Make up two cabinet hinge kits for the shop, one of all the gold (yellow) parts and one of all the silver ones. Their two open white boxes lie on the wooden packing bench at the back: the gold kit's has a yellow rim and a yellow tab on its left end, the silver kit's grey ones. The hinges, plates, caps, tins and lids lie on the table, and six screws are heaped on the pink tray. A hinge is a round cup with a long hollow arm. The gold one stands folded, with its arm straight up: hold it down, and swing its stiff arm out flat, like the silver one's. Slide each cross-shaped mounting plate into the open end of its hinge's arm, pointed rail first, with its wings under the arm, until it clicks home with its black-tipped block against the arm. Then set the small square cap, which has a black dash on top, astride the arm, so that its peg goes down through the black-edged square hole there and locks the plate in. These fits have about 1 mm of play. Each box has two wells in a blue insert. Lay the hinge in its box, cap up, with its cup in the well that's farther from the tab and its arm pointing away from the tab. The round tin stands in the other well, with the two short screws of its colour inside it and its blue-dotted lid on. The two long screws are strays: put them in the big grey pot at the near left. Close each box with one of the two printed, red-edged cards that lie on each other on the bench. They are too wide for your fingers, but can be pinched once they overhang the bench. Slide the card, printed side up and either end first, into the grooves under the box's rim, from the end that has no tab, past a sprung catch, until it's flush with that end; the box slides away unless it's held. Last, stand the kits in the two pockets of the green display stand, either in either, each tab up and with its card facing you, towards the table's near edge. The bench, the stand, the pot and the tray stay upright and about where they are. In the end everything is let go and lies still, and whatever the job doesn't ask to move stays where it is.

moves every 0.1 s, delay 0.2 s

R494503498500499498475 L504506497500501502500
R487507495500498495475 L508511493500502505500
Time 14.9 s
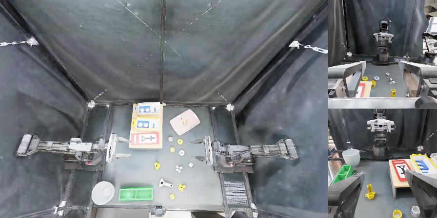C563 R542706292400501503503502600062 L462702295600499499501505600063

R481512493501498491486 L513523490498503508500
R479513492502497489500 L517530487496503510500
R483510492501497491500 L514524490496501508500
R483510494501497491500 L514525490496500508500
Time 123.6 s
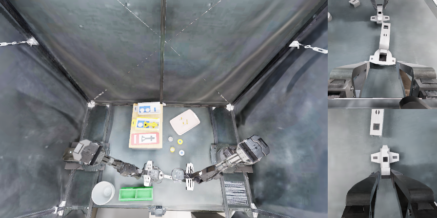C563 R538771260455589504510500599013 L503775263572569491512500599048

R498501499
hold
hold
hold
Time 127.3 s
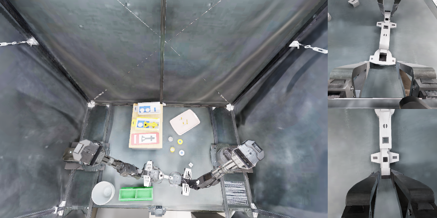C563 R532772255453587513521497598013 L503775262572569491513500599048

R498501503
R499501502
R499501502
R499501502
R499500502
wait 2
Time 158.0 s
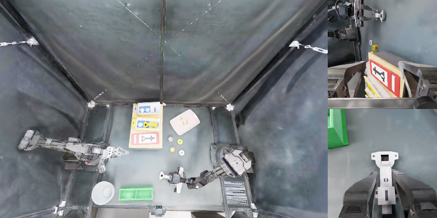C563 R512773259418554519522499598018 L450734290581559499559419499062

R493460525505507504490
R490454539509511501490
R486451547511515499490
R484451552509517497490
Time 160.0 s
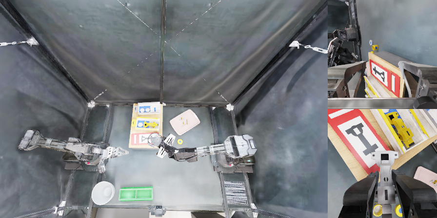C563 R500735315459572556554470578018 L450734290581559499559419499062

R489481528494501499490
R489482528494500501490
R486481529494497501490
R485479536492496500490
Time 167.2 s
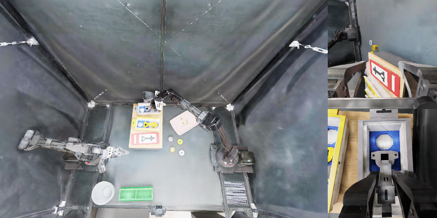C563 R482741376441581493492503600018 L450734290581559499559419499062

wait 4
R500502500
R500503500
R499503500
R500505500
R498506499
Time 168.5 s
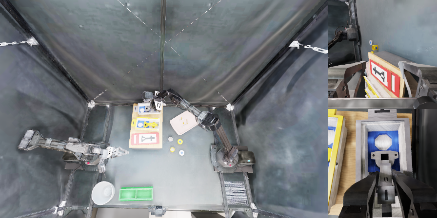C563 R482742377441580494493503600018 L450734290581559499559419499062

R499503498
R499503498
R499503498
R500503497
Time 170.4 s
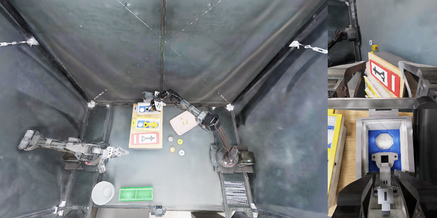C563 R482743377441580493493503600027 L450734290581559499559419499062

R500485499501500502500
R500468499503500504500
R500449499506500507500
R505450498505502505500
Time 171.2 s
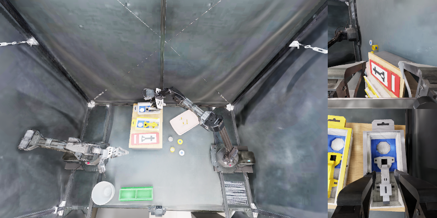C563 R484731376438579498496500600027 L450734290581559499559419499062

R542506491494513491517
R535506495496510493509
R536508496496510492500
R538512495496512491500
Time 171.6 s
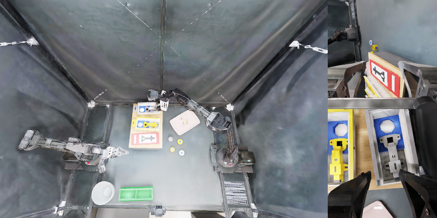C563 R495732371447585499509506599043 L450734290581559499559419499062

R535511495496510492500
R536512495497510492500
R539515495497512491500
R536514495497511492500
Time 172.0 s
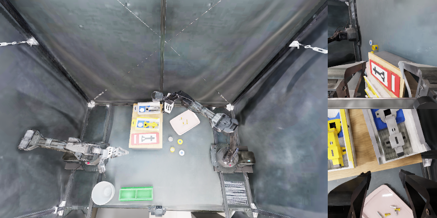C563 R506737369456590500522510597044 L450734290581559499559419499062

R537515495497511492500
R539518494497511491500
R537517495497511492500
R538518495497511491500
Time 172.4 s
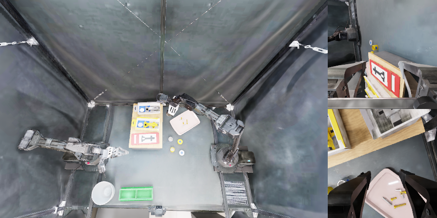C563 R517742366465594502535511593044 L450734290581559499559419499062

R539519493498511491500
R537520493498510491500
R537521493498511491500
R539522493498511490500
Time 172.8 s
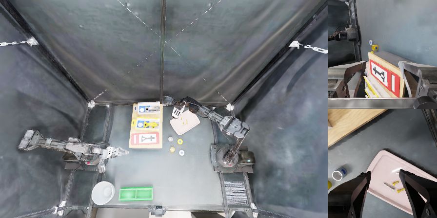C563 R529747363475597502548510587044 L450734290581559499559419499062

R538521494498510490500
R536522494498510491500
R533520494498509492500
R529518495498508492500
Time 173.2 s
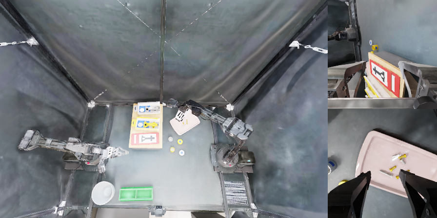C563 R540754360486599503560506580044 L450734290581559499559419499062

R525515496499506493500
R522513496499505494500
R519512497499504495500
R517510498499503496500
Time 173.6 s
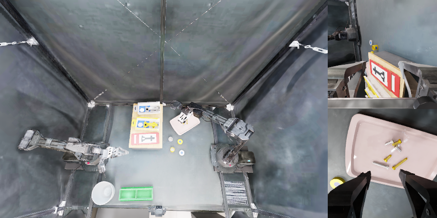C563 R547759358494600502567503574044 L450734290581559499559419499062

R515510499499503496500
R513509499499503496500
R514510498499503496500
R514511498499503496500
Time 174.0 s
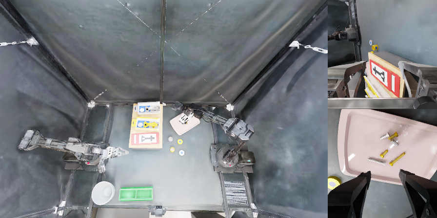C563 R550761357497600501570501572044 L450734290581559499559419499062

R513510498499502497500
R510508499499501497500
R509507499
R508506499
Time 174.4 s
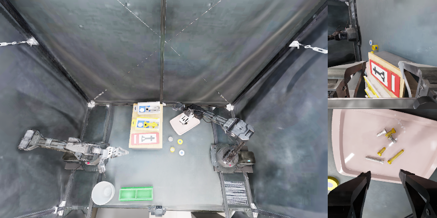C563 R552762357499600501571500570044 L450734290581559499559419499062

R508506499
R508506499
R508506499
R506505499
R504503500
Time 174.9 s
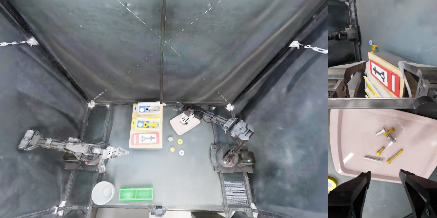C563 R553763357500600501571499570044 L450734290581559499559419499062

R502502500
R501502499
R500502499
hold
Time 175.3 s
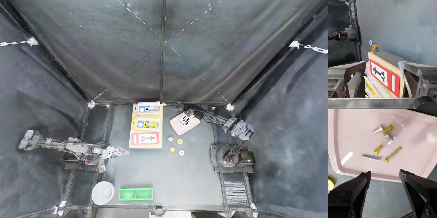C563 R554763357501600501572499570044 L450734290581559499559419499062

hold
hold
hold
R498501500500503501484
R497501501500505501484
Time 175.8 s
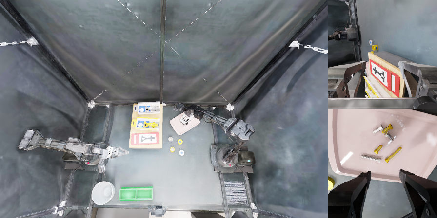C563 R554764357502600501572498570044 L450734290581559499559419499062

R496503501500510500491
R495503502500514500500
R492504504500517501500
R490503505501518501500
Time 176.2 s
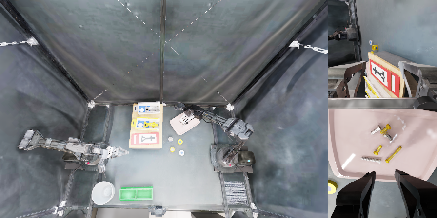C563 R554765356502600500578498562028 L450734290581559499559419499062

R488503506501519501500
R487502506501519501500
R490500504501512501500
R490500504501511502500
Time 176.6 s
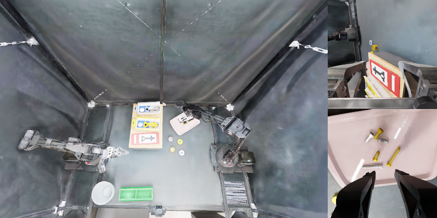C563 R553767357503600499591498541028 L450734290581559499559419499062

R489500504502513502500
R489499504502511501500
R489500504501512501500
R489501504501514501500
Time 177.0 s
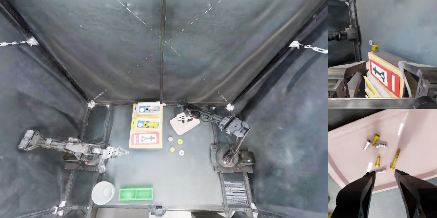C563 R551769358503600499597497524028 L450734290581559499559419499062

R490500504501512501500
R492498503501505501500
R493496502
R494496502
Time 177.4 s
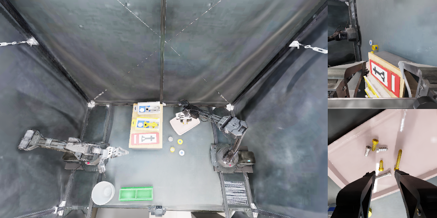C563 R549770359503600499600497509028 L450734290581559499559419499062

R494496502
R494496502
R496497501
R497498501
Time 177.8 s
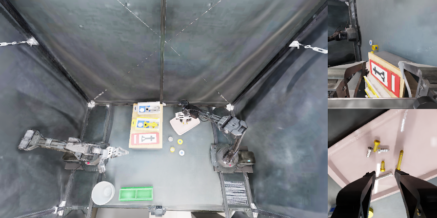C563 R548770359503600499600497508028 L450734290581559499559419499062

hold
hold
hold
hold
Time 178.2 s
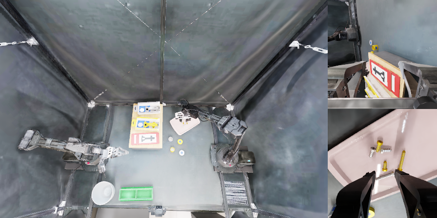C563 R547769359502600500600498509028 L450734290581559499559419499062

R501504500500500500493
R501508499500500500493
R501511499
R502512498
R504513497
R504510497
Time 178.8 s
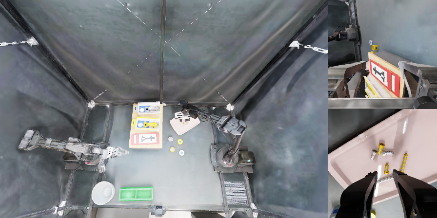C563 R547771360502600501600498509022 L450734290581559499559419499062

R504510497
R504511497
R504511497
R504508497
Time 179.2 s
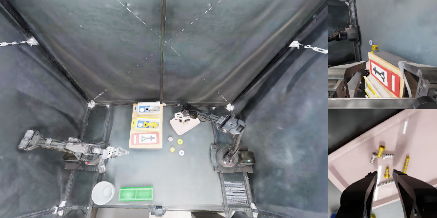C563 R547774360501600501600498509022 L450734290581559499559419499062

R504505497
R504504497
R504504497
R503502498
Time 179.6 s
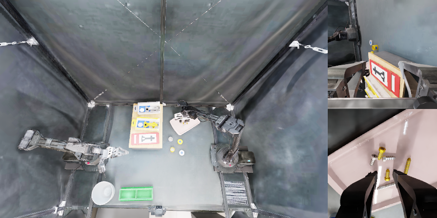C563 R547775360502600500600498509022 L450734290581559499559419499062

R502502499
hold
hold
R501500500500500500478
R501500499500500500478
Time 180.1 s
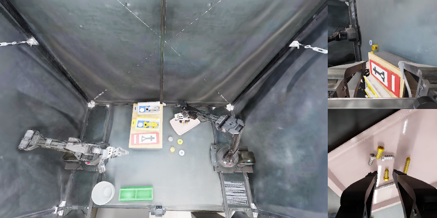C563 R547776360502600500600498509022 L450734290581559499559419499062

R502501500500500500490
R502501500500500500492
R502500500500500500492
R502500500500500499492
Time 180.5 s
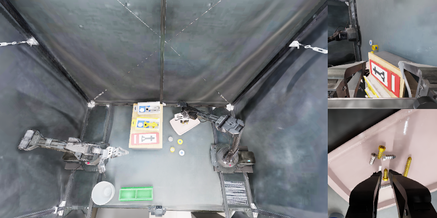C563 R547776359501600500600499509008 L450734290581559499559419499062

R501493497501499500492
R499486494502498502492
R493479483505493503492
R486472474507489505492
R481474467508485505492
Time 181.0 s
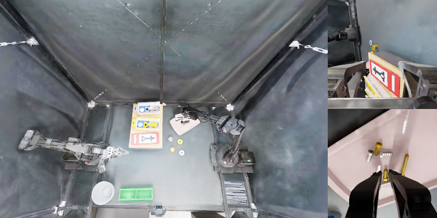C563 R548775358502600501600498510008 L450734290581559499559419499062

R480479464508483504492
R484484472507486503492
R484487471506486503492
R484488469506484504492
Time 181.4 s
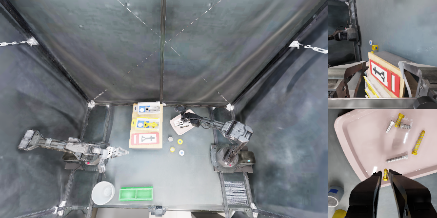C563 R543768347497600509596501527008 L450734290581559499559419499062

R485489473505487504492
R483490470505485504492
R483491468506484504492
R485492473505486503492
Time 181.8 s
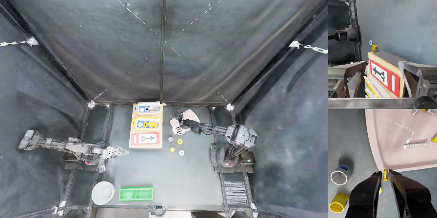C563 R539765337492599513591501542008 L450734290581559499559419499062

R484493470505485503492
R483493468505484504492
R485493472504487504492
R484495469504486504492
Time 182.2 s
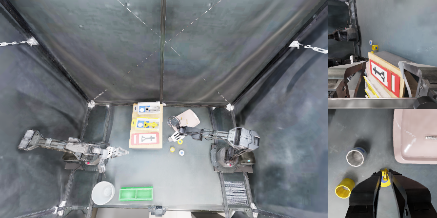C563 R534764326487598517582501558008 L450734290581559499559419499062

R485496470504486504492
R485496471503486503492
R486497474503488503492
R488497480502491503492
